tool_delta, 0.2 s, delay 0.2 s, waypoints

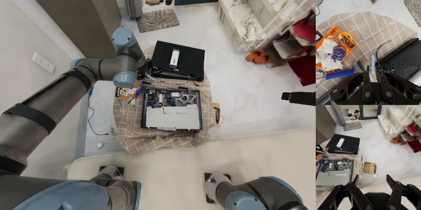R 400 303 124, 3 88 48, 100 -1 -6, 88. L -83 576 389, 13 97 18, 59 -23 78, 22. Camera 628, -3 95 32, 100 3 0

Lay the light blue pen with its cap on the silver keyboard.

L516501518500500500501
